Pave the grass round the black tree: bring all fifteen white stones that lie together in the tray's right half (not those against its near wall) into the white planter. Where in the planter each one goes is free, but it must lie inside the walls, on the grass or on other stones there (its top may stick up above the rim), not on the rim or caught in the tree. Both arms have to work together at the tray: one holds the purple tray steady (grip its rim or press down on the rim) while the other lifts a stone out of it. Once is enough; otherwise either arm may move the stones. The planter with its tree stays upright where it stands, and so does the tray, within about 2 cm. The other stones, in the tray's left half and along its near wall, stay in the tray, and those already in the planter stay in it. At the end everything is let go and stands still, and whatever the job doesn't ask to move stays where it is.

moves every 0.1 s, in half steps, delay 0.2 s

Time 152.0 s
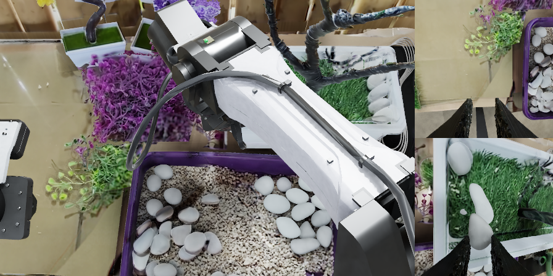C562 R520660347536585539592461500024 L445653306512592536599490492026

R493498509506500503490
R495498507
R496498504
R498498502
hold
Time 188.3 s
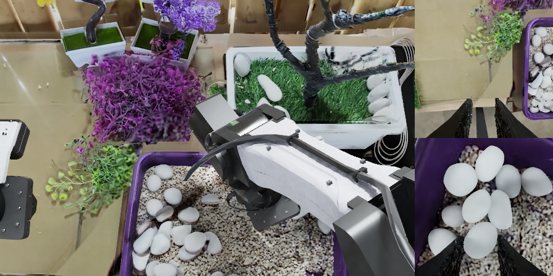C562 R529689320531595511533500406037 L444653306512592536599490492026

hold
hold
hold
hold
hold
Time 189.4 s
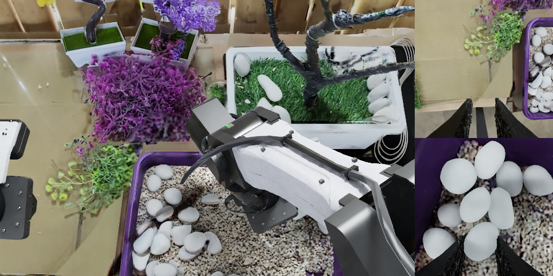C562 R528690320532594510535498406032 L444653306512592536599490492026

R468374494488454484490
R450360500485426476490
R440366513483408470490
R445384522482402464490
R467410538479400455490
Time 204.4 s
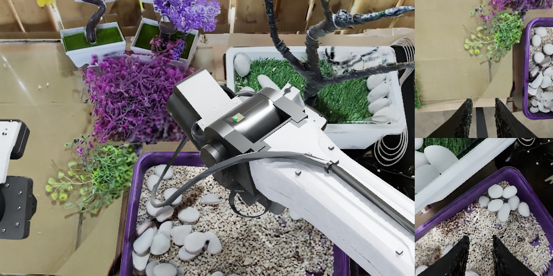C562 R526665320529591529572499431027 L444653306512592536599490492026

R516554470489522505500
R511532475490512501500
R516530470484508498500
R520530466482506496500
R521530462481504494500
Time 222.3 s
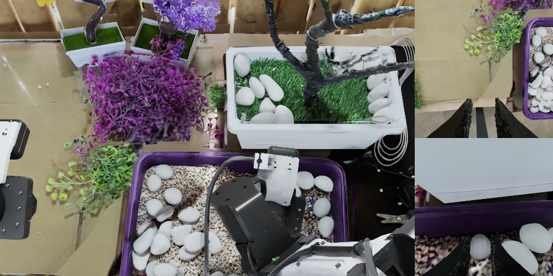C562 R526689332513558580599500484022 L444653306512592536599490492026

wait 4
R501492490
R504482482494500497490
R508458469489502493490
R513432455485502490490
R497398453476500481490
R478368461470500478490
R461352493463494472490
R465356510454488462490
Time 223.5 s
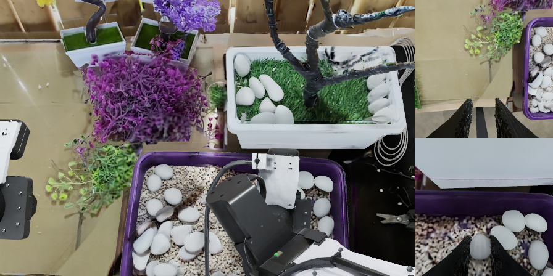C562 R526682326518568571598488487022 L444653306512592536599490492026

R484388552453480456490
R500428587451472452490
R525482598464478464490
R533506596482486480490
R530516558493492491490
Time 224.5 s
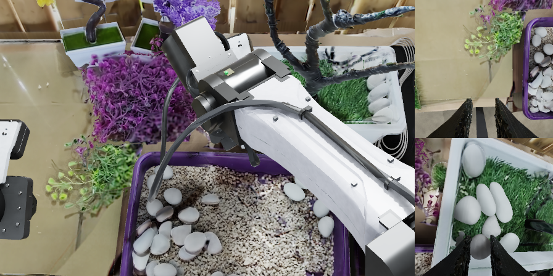C562 R520663348527583549592463511022 L444653306512592536599490492026

R499482522514502504490
R499482522514504504490
R499482522513504506490
R500484518512504503490
R500486514510502503490
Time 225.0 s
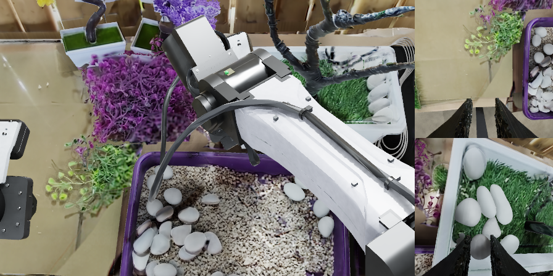C562 R519662349527582550592464511022 L444653306512592536599490492026

R501488508506502501490
R502490502
R504492500
R504492500
R504494500
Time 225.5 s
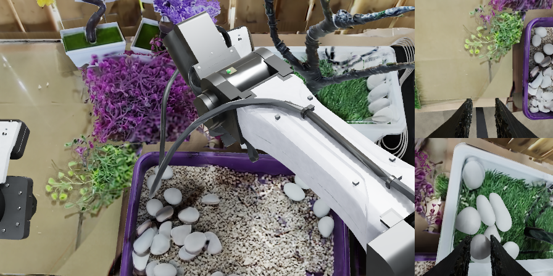C562 R519661350525581553593465509022 L444653306512592536599490492026

R502494500
R502494498
R502494498
R500496498
R500496498
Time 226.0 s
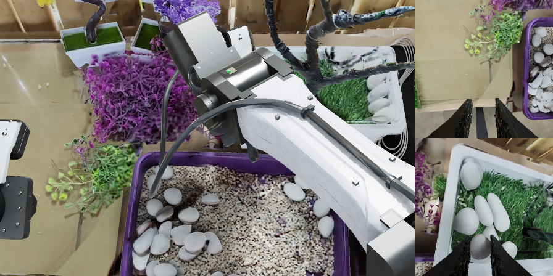C562 R519661351526581553593464509022 L444653306512592536599490492026

R500496498
R500496498
R500496498
R500496498
hold
R500496498
R500496498500500500514
R500496498500500500509
R492478481500504500507
R484460464502506502500
R471454422522526519500
R455454384544542537500
R485502367563556548522
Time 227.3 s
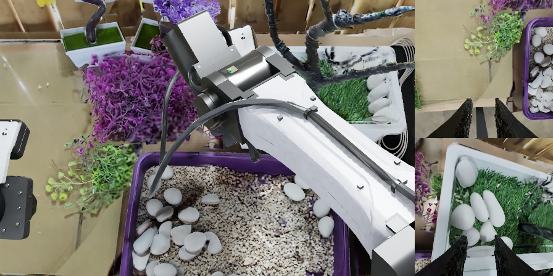C562 R520658349527580553593465505031 L444653306512592536599490492026

R521544386578566555522
R565586425579568545513
R582598455578564537500
R564598483556544521500
R545596495535526508500
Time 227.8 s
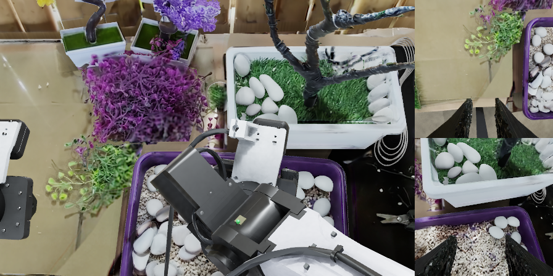C562 R524664322532564570594487469052 L444653306512592536599490492026

R513560510522514505500
R503540508512508501500
R499518506510504503500
R504514502
R506518497
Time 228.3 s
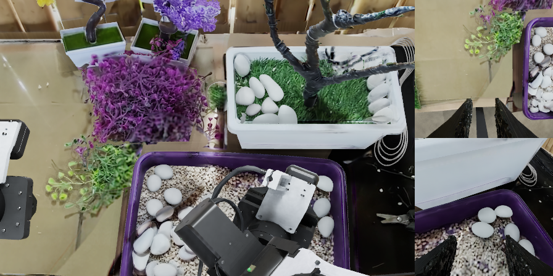C562 R532677320539553575589499455053 L444653306512592536599490492026

R507520493499502494500
R507520493497502494500
R507516495497500494500
R504510496
R502504498
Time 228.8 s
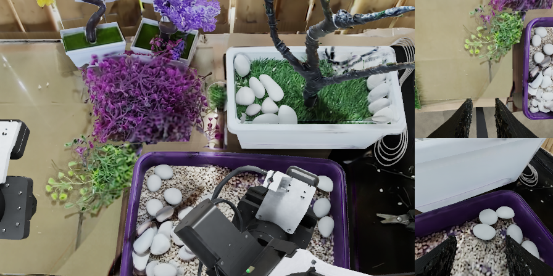C562 R532678321540551576589500454053 L444653306512592536599490492026

hold
hold
hold
R500512514500498500500
R501522528502496502500
R503536529
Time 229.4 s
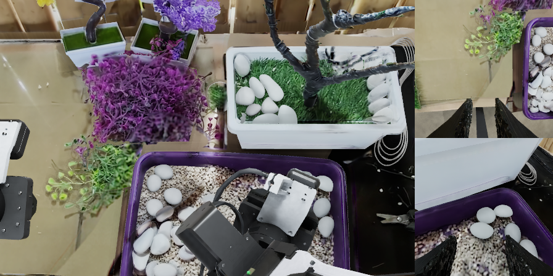C562 R532679320540551576589499454053 L444653306512592536599490492026

R505544527502498504500
R500544520501496506500
R496540518499496506500
R501526528499494506500
R504514539497494506500
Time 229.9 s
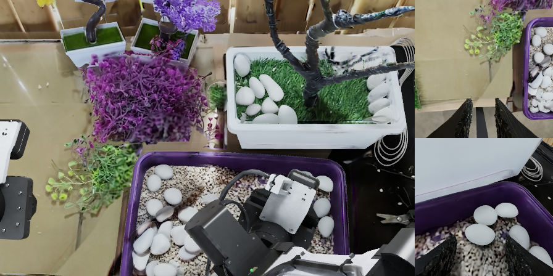C562 R535686323542550576588498453053 L444653306512592536599490492026

R504510531495494505500
R498512516496496504500
R491512505496494504500
R490512503496494504500
R490506503495494505500
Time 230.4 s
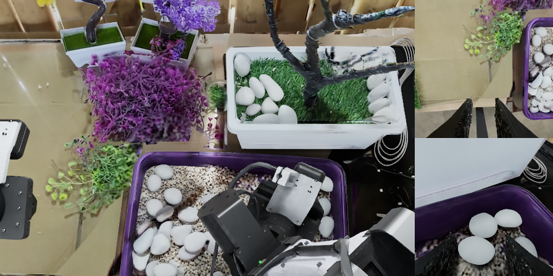C562 R538689327543549576588498452053 L444653306512592536599490492026

R490508503495494505500
R490508503496494504500
R490508503496494504500
R492506501496496504500
R494506501496496504500
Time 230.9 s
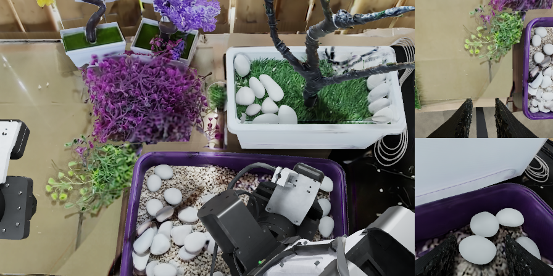C562 R537689328542549576588498453053 L444653306512592536599490492026

R496506500
R496506500
R498506500
R498506498
R498506498
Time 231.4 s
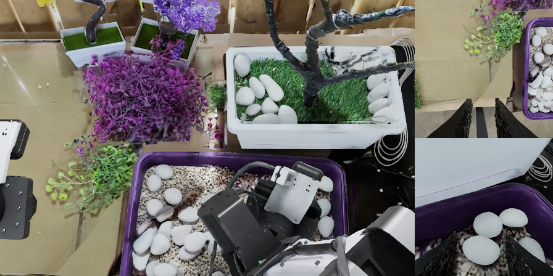C562 R536689328541550577589499454053 L444653306512592536599490492026

R500506496
R500504498
R500502498496500500460
R500502496496500500460
R504500496496500498465
R504500496496500498467
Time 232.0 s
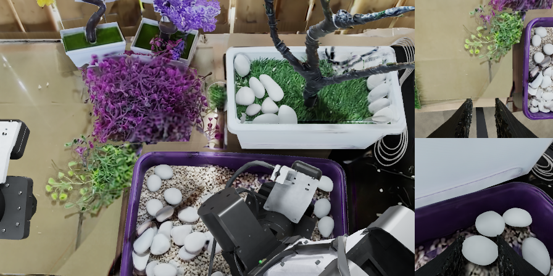C562 R536689328539551577589501454034 L444653306512592536599490492026

R504500496496500498467
R504500496496500498467
R504500496
R504500496
R504500496
R504500496
R508488487495502493490
R509478479493502491490
R508446465487504488490
R505416456488506484490
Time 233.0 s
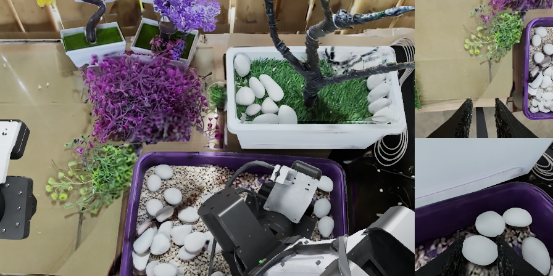C562 R536689328539551576589500455034 L444653306512592536599490492026

R480372465486508478490
R459344475483508470490
R445336502481508459490
R450338516478508449490
R463364554477504439490
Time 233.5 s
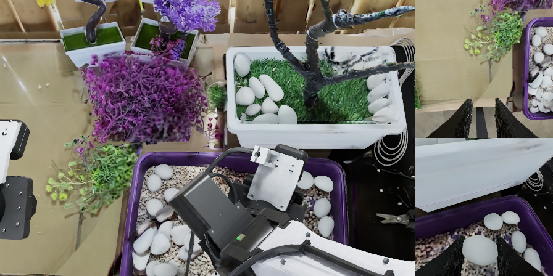C562 R528673325540559570590489458034 L444653306512592536599490492026

R472386583476500431490
R502424623487494438490
R530450657496490447490
R565486636502494462490
R563500616513496477490
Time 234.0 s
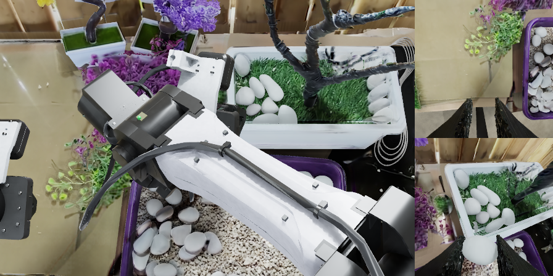C562 R512654344550560563586465464034 L444653306512592536599490492026

R544500572516498486490
R532506536514500487490
R514496518513502489490
R507488513513504491490
R505484509513504493490
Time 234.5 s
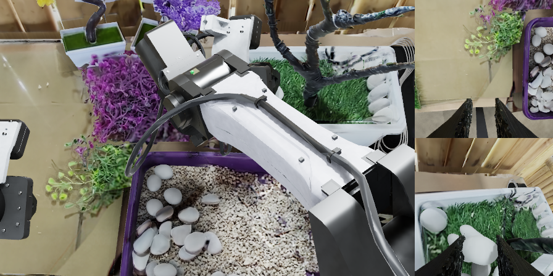C562 R524659359555557561583454467034 L444653306512592536599490492026

R505484507513504493490
R505484507513504493490
R507484505513506493490
R508482503511506493490
R508484503509506493490
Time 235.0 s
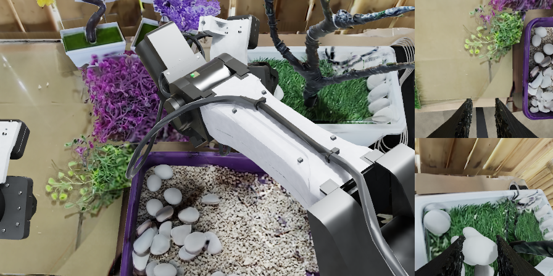C562 R524659360555556562583455468034 L444653306512592536599490492026

R506486503509504495490
R504490502506504497490
R502494502
hold
hold
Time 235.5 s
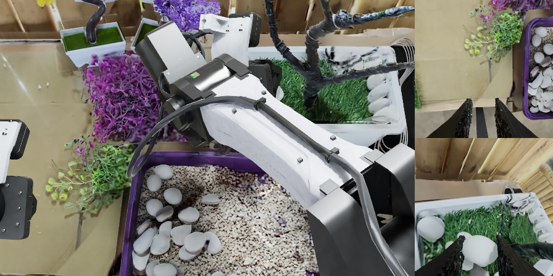C562 R525657361558552563581453465034 L444653306512592536599490492026

hold
hold
R498500500500500502514
R498500500500500502509
R486486482496502500508
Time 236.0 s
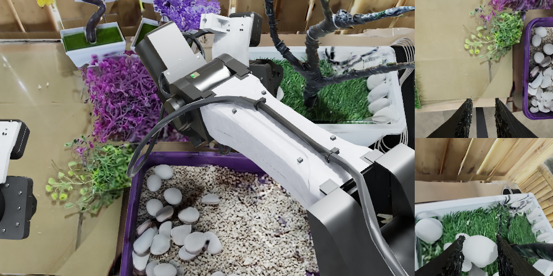C562 R525657361558551563581453463034 L444653306512592536599490492026

R474472465494502497500
R449448416498504504500
R433434369499504508500
R448462341511500529490
R479480334526496551490
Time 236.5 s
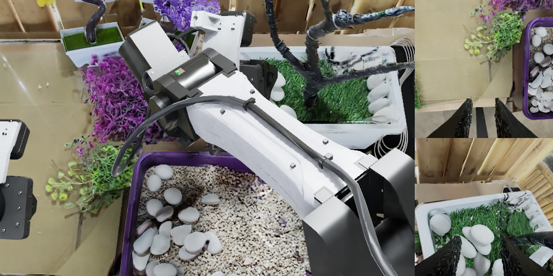C562 R520653356558552563581456461043 L444653306512592536599490492026

R541514360535494560495
R557538404544492572500
R560572453544490568500
R548592483543486561500
R542600503526488539500
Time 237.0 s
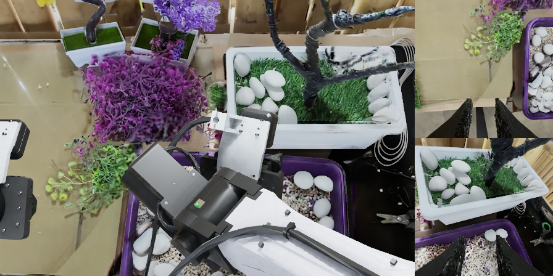C562 R525659325544553572590478461034 L444653306512592536599490492026

R535596510512490521500
R502546520510490517500
R484520518507490513500
R478498516505490513500
R483496510503490508500
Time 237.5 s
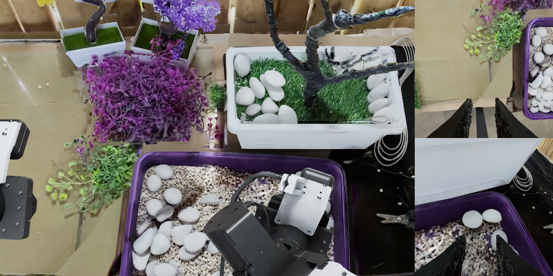C562 R538679320537552577591494460034 L444653306512592536599490492026

R487500505499490506500
R490502503498492504500
R494502499496494502500
hold
hold
